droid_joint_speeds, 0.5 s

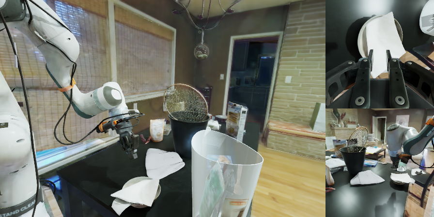R joints -1 -14 5 -157 -39 138 28, 383 -53 182, 4 -43 -90, 13 -89 44, 25. Camera 9 -604 547, 70 68 -21, 70 -71 2

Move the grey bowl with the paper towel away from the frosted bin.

[0.00, 0.25, 0.09, -0.01, -0.26, 0.12, 0.43, 0.71]
